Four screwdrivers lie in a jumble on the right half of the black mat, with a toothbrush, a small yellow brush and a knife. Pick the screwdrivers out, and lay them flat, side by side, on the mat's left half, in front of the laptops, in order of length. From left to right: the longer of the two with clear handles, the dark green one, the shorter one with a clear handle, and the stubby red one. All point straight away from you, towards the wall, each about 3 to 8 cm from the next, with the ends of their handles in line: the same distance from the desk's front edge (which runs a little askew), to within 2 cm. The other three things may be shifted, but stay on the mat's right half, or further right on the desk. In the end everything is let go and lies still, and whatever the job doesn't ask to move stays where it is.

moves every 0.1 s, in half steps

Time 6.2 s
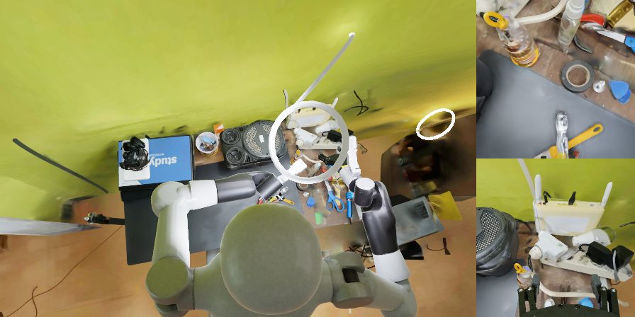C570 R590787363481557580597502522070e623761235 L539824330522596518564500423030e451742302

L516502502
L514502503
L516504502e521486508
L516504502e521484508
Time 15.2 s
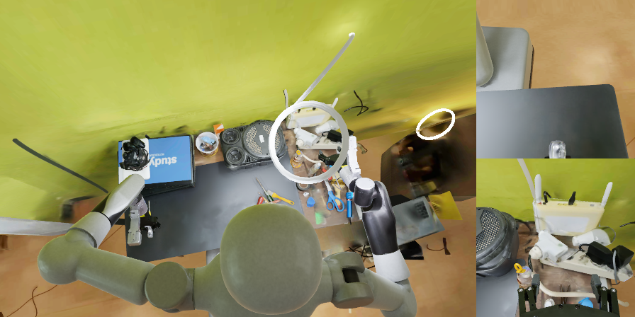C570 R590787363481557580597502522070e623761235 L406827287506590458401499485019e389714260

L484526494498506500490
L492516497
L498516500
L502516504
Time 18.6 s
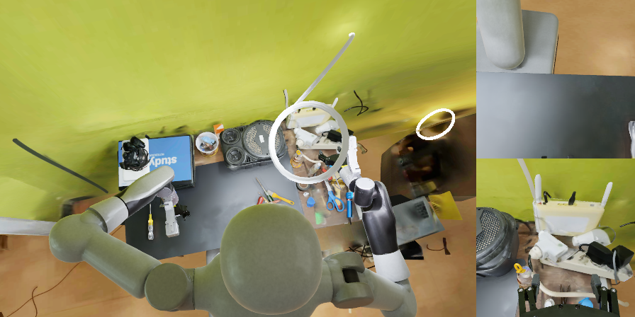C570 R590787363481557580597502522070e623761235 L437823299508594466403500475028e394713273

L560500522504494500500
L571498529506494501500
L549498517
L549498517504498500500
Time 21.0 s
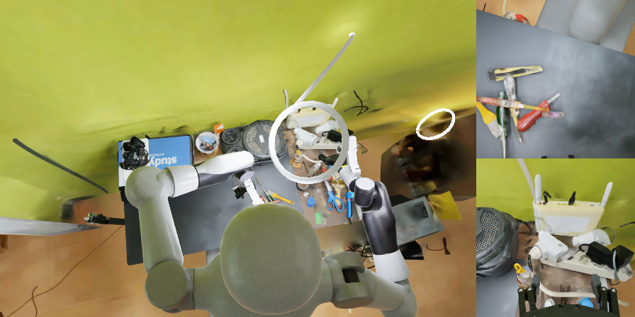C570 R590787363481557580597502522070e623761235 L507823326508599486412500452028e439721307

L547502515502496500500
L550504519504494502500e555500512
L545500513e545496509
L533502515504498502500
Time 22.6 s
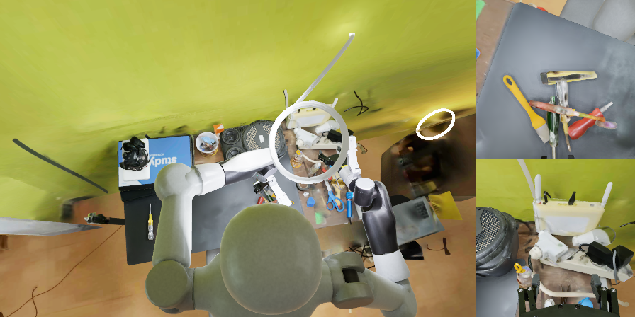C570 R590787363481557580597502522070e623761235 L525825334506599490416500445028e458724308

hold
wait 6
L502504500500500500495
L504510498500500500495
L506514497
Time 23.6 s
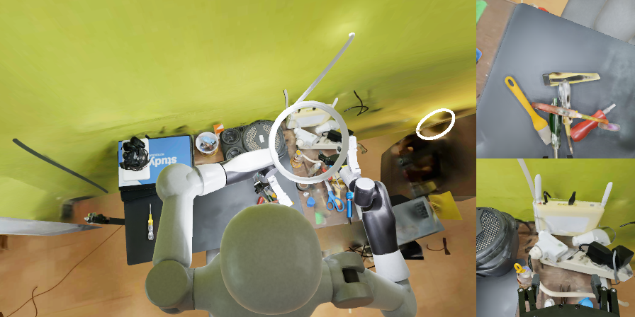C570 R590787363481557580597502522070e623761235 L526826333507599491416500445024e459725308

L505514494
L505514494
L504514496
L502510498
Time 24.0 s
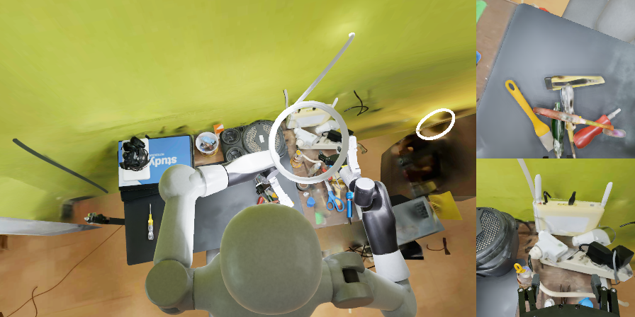C570 R590787363481557580597502522070e623761235 L528828333507599490416500445024e460726308

L498512498
L498514498
L498516496
L498516498
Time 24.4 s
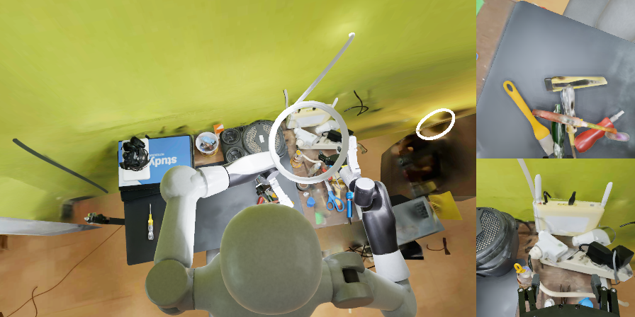C570 R590787363481557580597502522070e623761235 L528831333507599491416500445024e461728307

L498518498
L498518498
L498516496
L498516498
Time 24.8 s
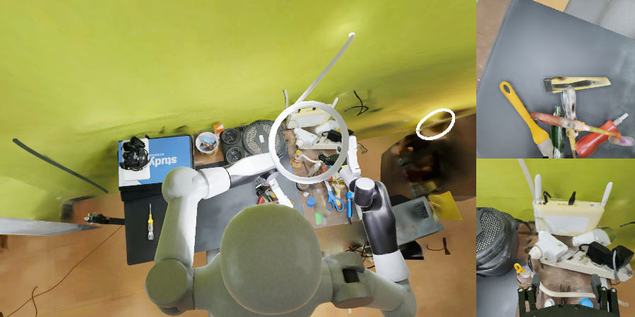C570 R590787363481557580597502522070e623761235 L528834332507599491416500445024e462730307

L498510498e501516494
L498506498e498514496
hold
hold
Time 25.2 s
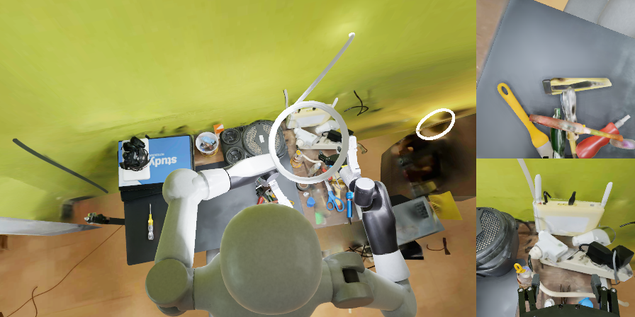C570 R590787363481557580597502522070e623761235 L528835332506599491416500446024e462731306

hold
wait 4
L500500500500502500476
L500500500500502500476
L500500500500500500484
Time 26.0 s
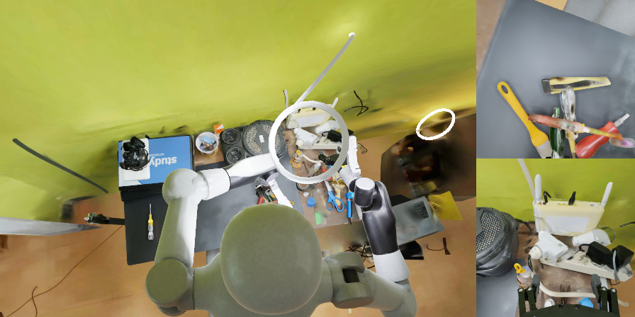C570 R590787363481557580597502522070e623761235 L528835332506599490416500446016e462731306

L500500500500500500484
L500500500500500500484
L493498509
L488496521
L483494530
L483492532
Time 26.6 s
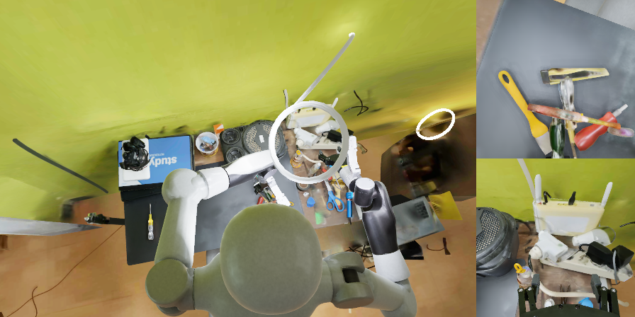C570 R590787363481557580597502522070e623761235 L525834336506599490416500446016e461731307

L486466521
L491440509
L472440497500504500490
L449456489500506500490
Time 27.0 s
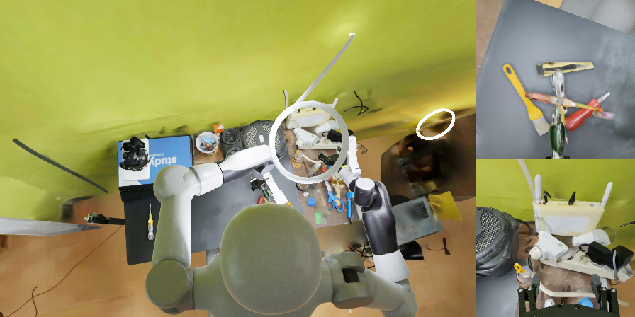C570 R590787363481557580597502522070e623761235 L521825336506599489415500448016e455725308

L437466484500506500490
L435480483500508500490
L430492481500508500490
L426500478498508500490
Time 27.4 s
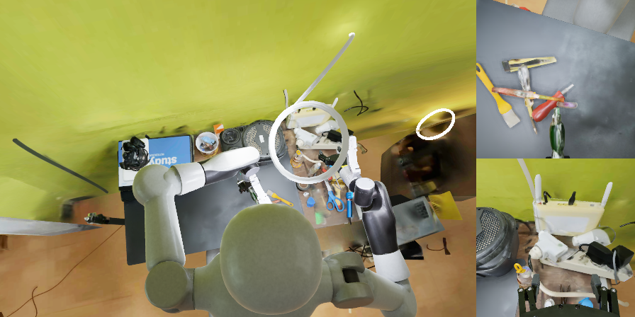C570 R590787363481557580597502522070e623761235 L508822332506599488412500452016e441720307

L426500478498508500490
L428500479500508500490
L428500477500508498490
L428500477498508498490
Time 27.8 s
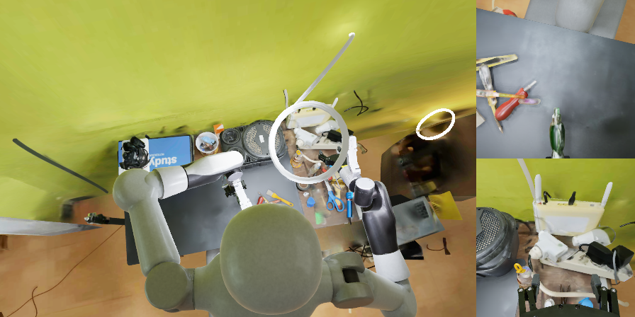C570 R590787363481557580597502522070e623761235 L493822327506599487409500458016e429717303

L426500476498506500490e448474479
L428500477498506500490e452474477
L426498478498508500490
L428500477498508500490
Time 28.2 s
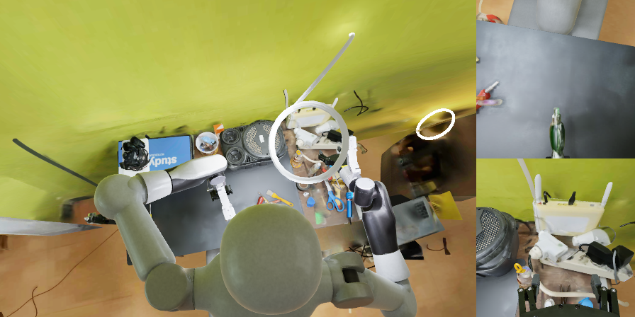C570 R590787363481557580597502522070e623761235 L479823322506599485407500463016e419714298

L428500477500508500490
L428500475498508500490
L428500477498506500490
L430500477498506500490
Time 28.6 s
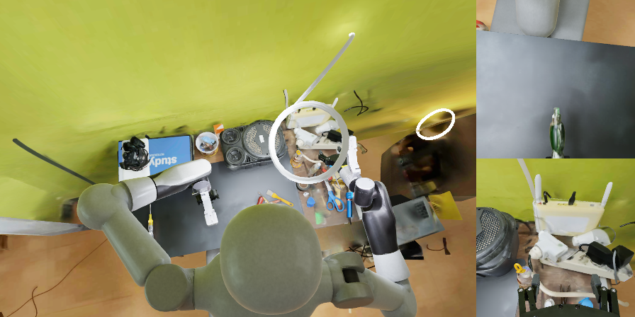C570 R590787363481557580597502522070e623761235 L465823317505599484405500469016e409711291

L430500475498506500490
L430500477498508500490e453502451
L430500477498508500490e455504449
L432500473498506498490
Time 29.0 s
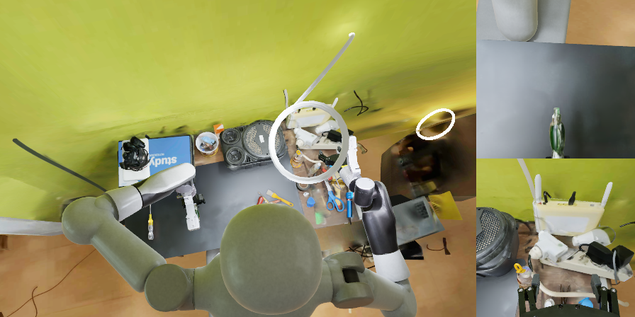C570 R590787363481557580597502522070e623761235 L450823313504598482403499475016e401711282

L434500473498506498490
L442500478
L442500480498504500490
L436500477498508500490
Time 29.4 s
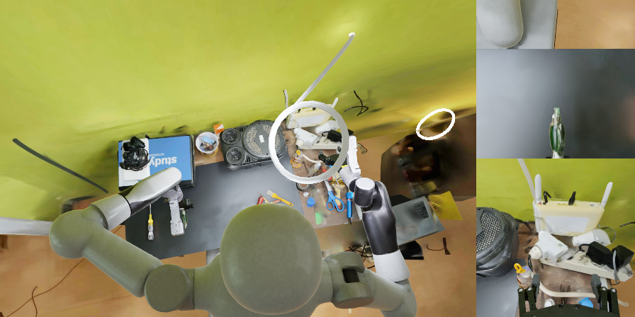C570 R590787363481557580597502522070e623761235 L440823309504598481402500479016e396710275

L449500483e476508457
L449500483500504500490e478510456
L442504478498506498490
L461502484
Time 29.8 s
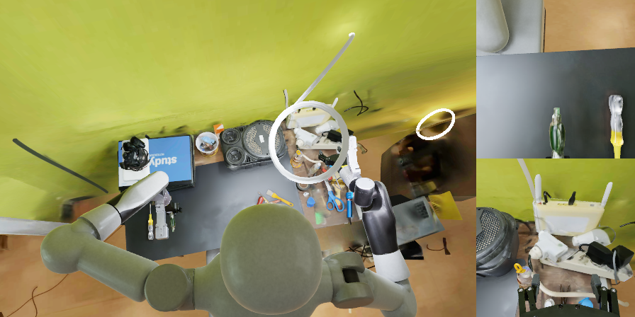C570 R590787363481557580597502522070e623761235 L427824305503598480401500484016e391711266

L463510484498502500490
L457516484498506500490
L464514482
L479520488
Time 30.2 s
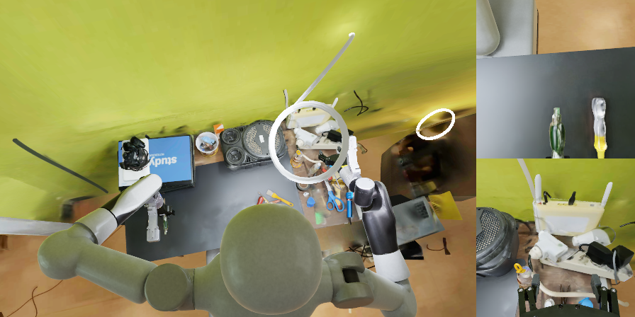C570 R590787363481557580597502522070e623761235 L420826303502598480401500486016e390712263

L485528490
L485530488498502500490
L493520493
L498516496
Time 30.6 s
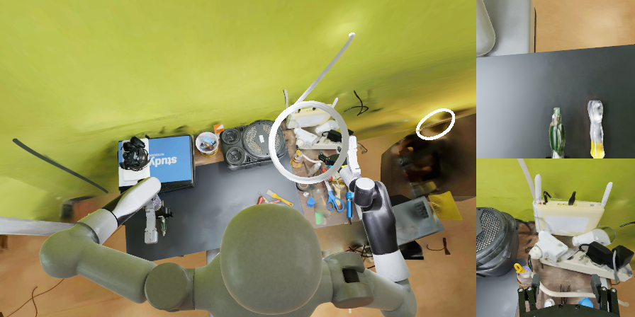C570 R590787363481557580597502522070e623761235 L418830301502598479401500487016e390713264

L500516498
L500518498
L500518496
L502516496
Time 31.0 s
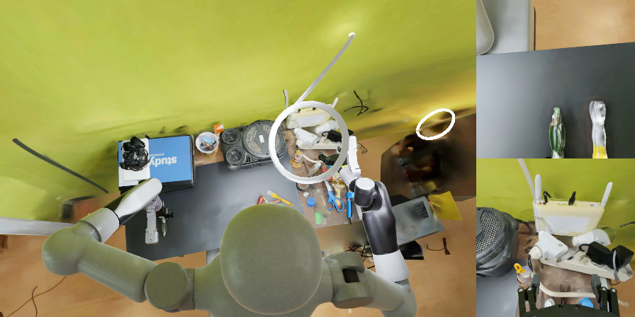C570 R590787363481557580597502522070e623761235 L417834301502598479401500487016e391714265

L502516498
L502512498
L500508498
hold
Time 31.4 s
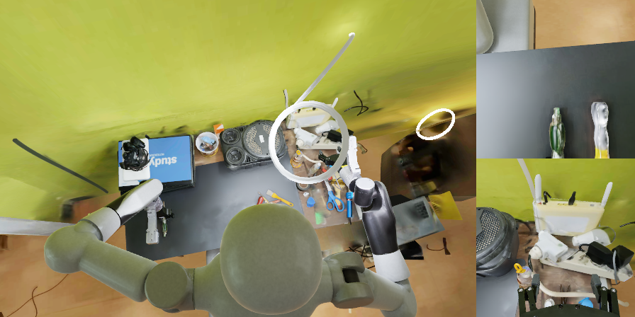C570 R590787363481557580597502522070e623761235 L418835301502598479401500487016e391715266

hold
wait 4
L500500500500500500514
L500500500500500500513
L500500500500500500511
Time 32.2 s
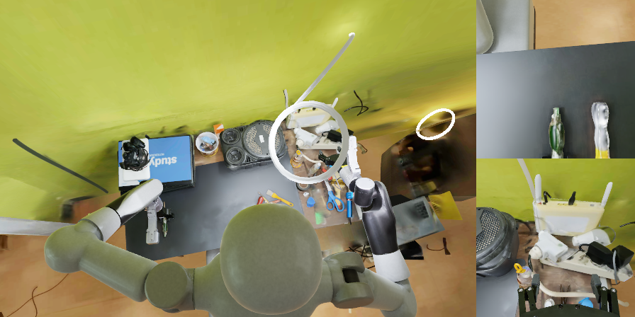C570 R590787363481557580597502522070e623761235 L418836301502598479401500487027e391715266

hold
hold
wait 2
L504470500
L508440501
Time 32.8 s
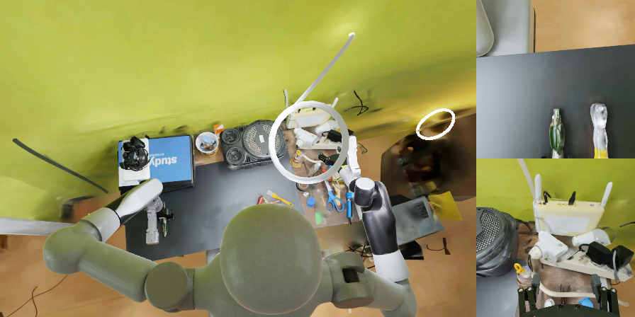C570 R590787363481557580597502522070e623761235 L418832300502598478401499487028e391714265

L533442509502496498500
L559460514504492498500
L571468515504492500500
L543480510
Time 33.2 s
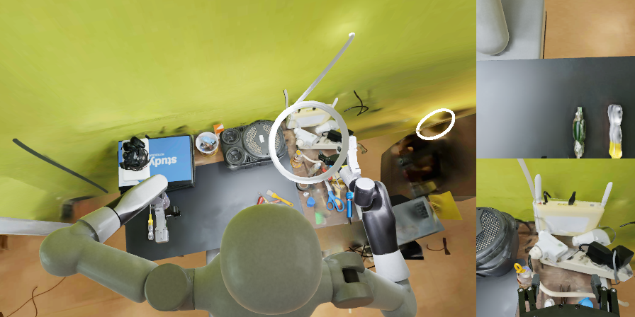C570 R590787363481557580597502522070e623761235 L428825302503598479402499482028e391712265

L545490511502498500500
L561496510500492500500
L577496512500494498500e517518532
L548498507e508516517
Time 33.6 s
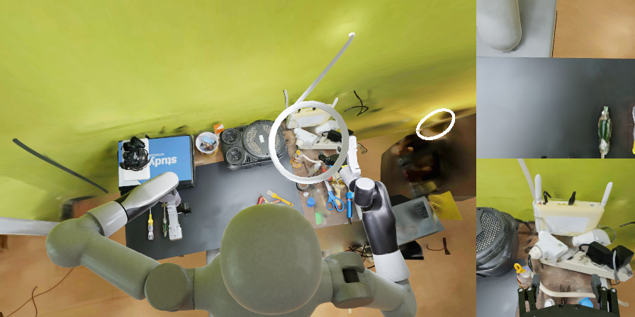C570 R590787363481557580597502522070e623761235 L439824304504598480403499477028e393713271

L552500503500496498500
L564498506502492500500
L577496510502492500500
L550498505
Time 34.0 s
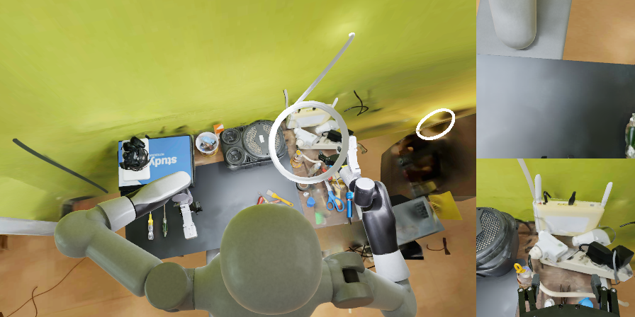C570 R590787363481557580597502522070e623761235 L449824305505598481404499472028e396715276

L552498505500496500500
L564498506500492500500
L577498510502494498500
L550498505
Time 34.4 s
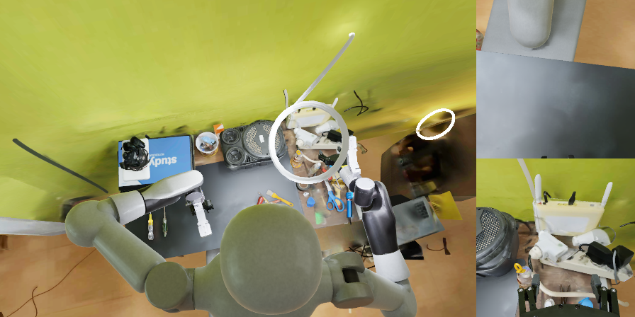C570 R590787363481557580597502522070e623761235 L462824307506598482406500467028e402717283

L550498503500496500500
L564498506500492500500
L577498510500492500500
L550498507
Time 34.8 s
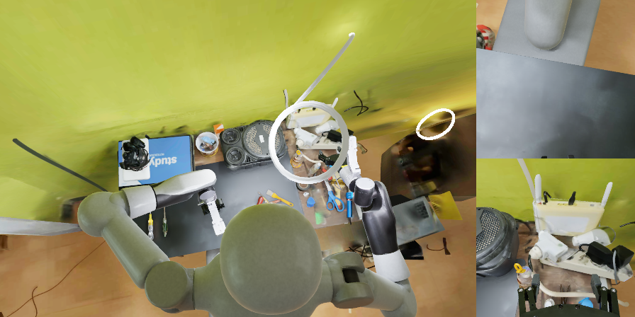C570 R590787363481557580597502522070e623761235 L473824308506598483408499462028e407719289

L552498505500496500500
L561498508502492500500
L578496508502492498500e552502541
L550498505e537492530
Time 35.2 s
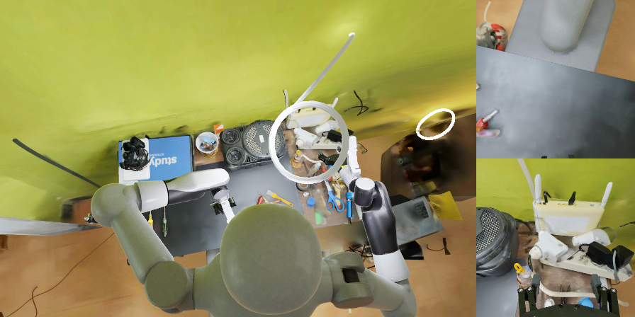C570 R590787363481557580597502522070e623761235 L486823309508598484410500457028e416721296

L547498509502496500500
L559498510500492502500
L572496507500492500500
L571498509500492500500
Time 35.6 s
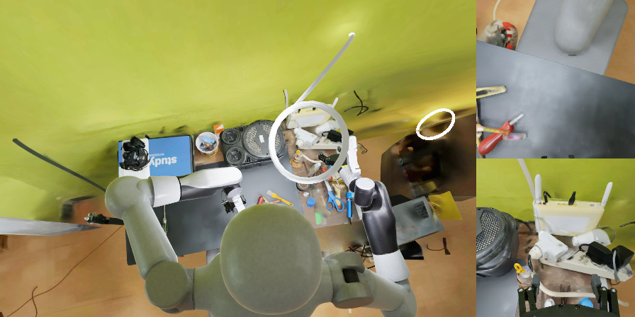C570 R590787363481557580597502522070e623761235 L497823311508599485412499452028e425722301

L574498508500492500500
L564498506
L562500504500494498500e554498520
L568502507500490500500e560500520
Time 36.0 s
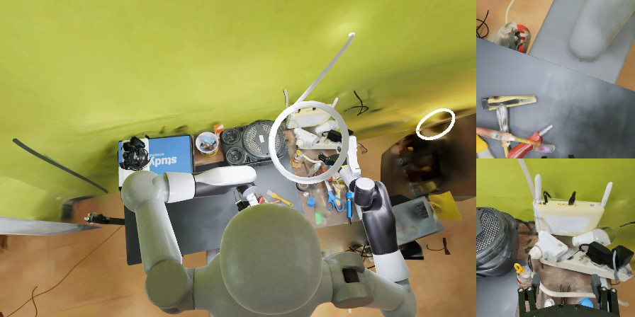C570 R590787363481557580597502522070e623761235 L509823312509598485415500447028e434724304

L547500509
L548502507502496500500
L554504505500492500500
L546502501
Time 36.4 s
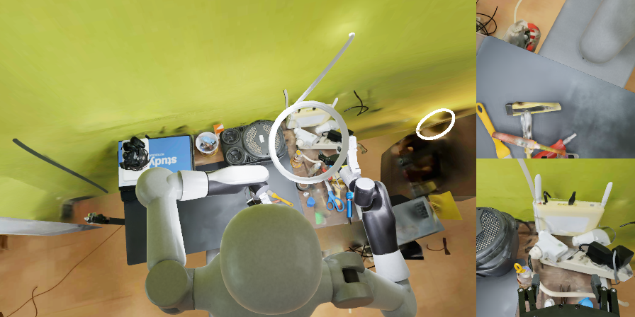C570 R590787363481557580597502522070e623761235 L520824314509599487418500443028e444726307

L536504502500496500500
L534504503
L538504500500496498500
L526502501
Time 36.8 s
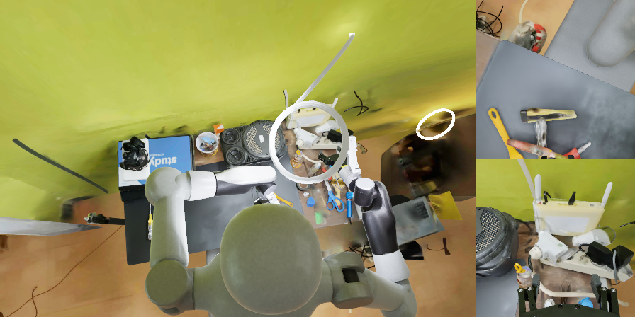C570 R590787363481557580597502522070e623761235 L526825315509599487419500441028e450727307

L520502500e522496502
L520500502500498500500e522494502
L516500506
L514502503
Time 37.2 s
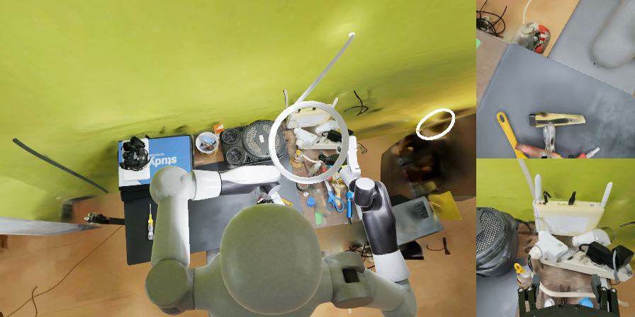C570 R590787363481557580597502522070e623761235 L530826316509599488420500440028e454727308

L514502501498498500500
L516502498
L514500499500498500500
L508500497
